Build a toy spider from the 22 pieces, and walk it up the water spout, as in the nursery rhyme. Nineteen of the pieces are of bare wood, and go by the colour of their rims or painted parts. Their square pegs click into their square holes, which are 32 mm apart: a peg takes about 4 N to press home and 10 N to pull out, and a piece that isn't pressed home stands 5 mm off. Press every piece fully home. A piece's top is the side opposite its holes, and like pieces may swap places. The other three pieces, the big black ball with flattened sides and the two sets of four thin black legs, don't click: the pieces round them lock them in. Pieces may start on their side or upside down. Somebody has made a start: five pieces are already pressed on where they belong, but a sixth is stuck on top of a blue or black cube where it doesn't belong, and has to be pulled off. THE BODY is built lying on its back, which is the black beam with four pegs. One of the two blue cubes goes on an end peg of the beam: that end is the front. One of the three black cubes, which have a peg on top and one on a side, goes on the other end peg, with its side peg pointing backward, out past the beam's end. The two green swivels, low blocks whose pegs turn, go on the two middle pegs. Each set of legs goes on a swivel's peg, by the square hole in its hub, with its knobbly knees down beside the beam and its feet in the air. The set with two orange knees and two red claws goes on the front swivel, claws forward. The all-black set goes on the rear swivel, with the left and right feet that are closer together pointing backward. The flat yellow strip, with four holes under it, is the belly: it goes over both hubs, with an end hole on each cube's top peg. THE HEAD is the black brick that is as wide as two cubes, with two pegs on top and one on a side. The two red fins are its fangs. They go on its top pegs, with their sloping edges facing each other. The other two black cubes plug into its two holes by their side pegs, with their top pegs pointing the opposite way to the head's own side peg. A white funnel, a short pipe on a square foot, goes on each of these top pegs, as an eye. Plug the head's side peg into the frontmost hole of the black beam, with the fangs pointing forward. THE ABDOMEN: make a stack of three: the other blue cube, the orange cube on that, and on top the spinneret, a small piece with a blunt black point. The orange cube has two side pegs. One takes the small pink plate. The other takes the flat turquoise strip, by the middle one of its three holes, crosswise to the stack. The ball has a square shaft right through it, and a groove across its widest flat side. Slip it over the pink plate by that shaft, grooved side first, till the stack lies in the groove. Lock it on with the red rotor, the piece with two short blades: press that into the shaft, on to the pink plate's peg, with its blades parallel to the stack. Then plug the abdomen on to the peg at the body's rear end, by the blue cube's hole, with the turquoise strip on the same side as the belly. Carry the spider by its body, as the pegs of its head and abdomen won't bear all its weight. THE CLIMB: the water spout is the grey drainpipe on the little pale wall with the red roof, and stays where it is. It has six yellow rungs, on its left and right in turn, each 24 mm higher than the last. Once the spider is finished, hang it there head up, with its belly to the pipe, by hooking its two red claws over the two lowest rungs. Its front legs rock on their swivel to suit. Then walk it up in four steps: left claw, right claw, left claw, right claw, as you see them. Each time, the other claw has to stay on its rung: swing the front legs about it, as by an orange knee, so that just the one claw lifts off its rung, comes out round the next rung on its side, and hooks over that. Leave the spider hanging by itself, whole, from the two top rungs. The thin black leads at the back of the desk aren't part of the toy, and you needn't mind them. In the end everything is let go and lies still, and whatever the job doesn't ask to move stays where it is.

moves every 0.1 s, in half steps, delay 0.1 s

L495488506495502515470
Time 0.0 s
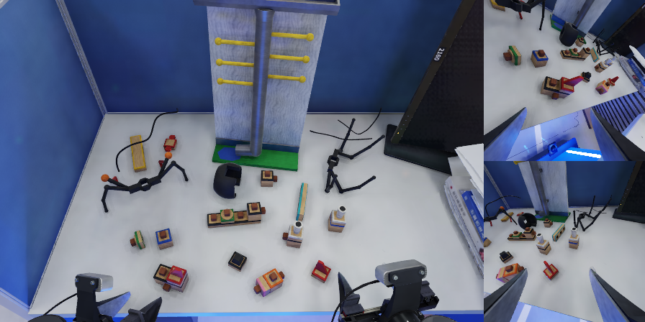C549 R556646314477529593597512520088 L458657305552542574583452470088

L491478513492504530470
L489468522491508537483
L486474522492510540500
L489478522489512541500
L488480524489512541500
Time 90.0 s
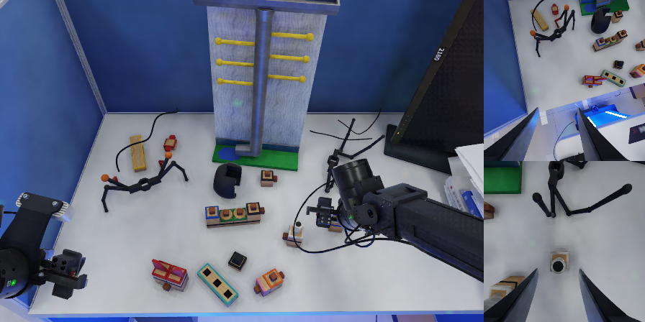C549 R557659350509585552598501483058 L434623309515581557596501472053

R501522508
R501522508
R499520507
R497514503
R497514503
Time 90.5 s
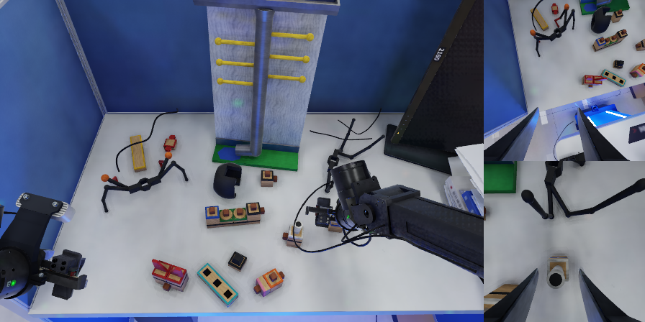C549 R558663352509584553598500482058 L434623309515581556596501472053

R497518503
R497520503
R496514502
R497510500
R497508497499498502460
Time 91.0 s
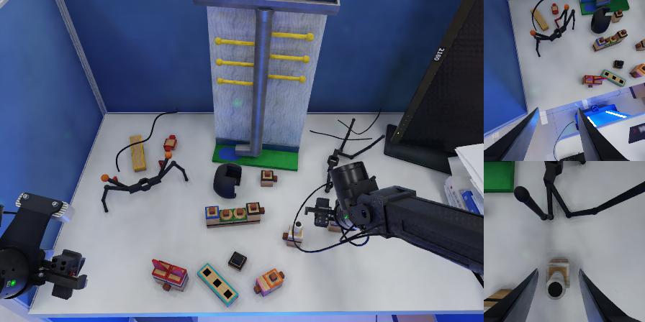C549 R558665353509584553598500482058 L434622309515581557596501472053

R497506497499498502460
R497506497497498500460
R497506497497498500470
R497506497497498500470
R498506496499498502470
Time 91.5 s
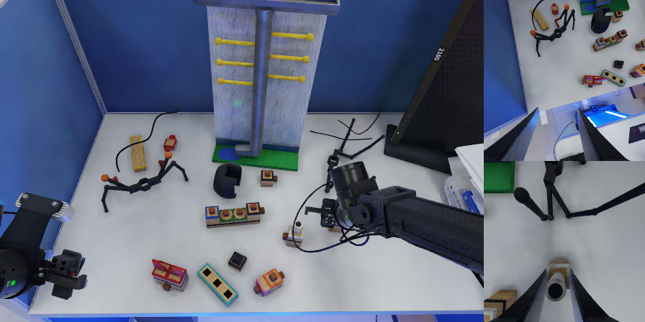C549 R558665353509584553598500482031 L434622309515581557596501472053

R498506496
R497506497
R497504497
R500504497
R500504497
R500504497
R500504497
R500504497
R500504497
R500504497
R500504497
R500504497
R500504497
R498482496 L519504524506496487505
R498460496 L538508548512492476505
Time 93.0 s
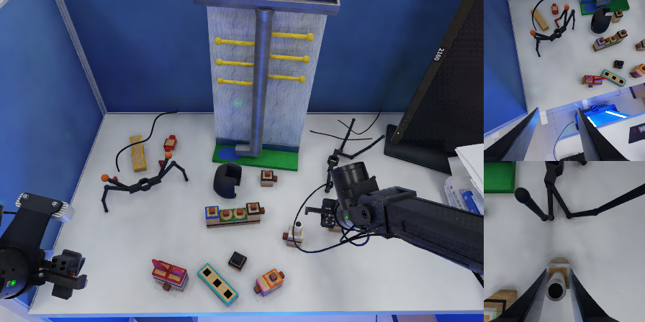C549 R558665353509584553599501483031 L435623309516581557596501473054

R500464497 L533506542510494479500
R492446506505502504490 L535502539511494478500
R481430507506502511490 L543504542511492472500
R481428507508502512490 L543504539509494474500
R475432502508502515490 L540500537511494472500
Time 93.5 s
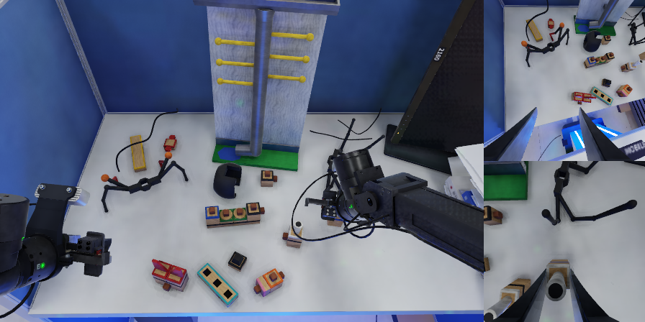C549 R555655353504585552599505484031 L443625318525573564597486478057

R470430495507500519490 L544500535511494472500
R466422497510500522490 L547502535509496471500
R457426495511500528490 L552498534510496467500
R448432490511500533490 L556498533510496461500
R463450491509500526490 L543496524508498470500
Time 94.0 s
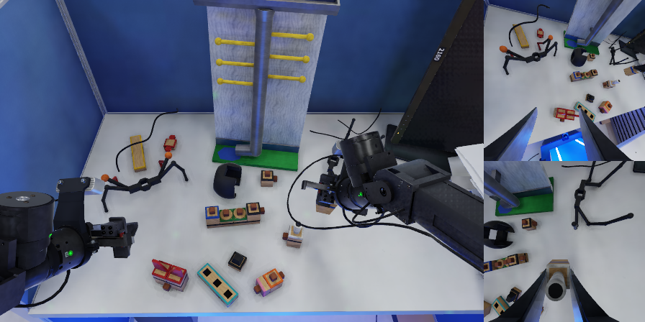C549 R547641352489582556596523486031 L453626326537562569592466481057

R460450492509500529490 L545494521506498468500
R449446488510498535490 L555496519507498464500
R461454493509498526490 L542496513505500473500
R461456490508498528490 L542490510505502470500
R453454484507498532490 L552492508504502461500
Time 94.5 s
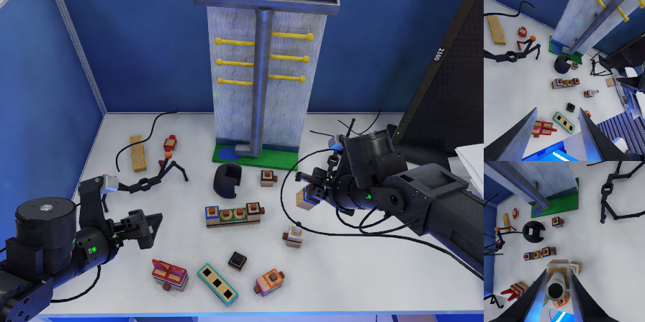C549 R537633348470575558589544489031 L463627330549550572582446482057

R440442475507492541490 L561494500502504454500
R438440473507492543490 L559488498502506454500
R442440469506490542490 L558484492502508454500
R442438466505488544490 L556484485501510453500
R446438461503486542490 L551482478498512453500
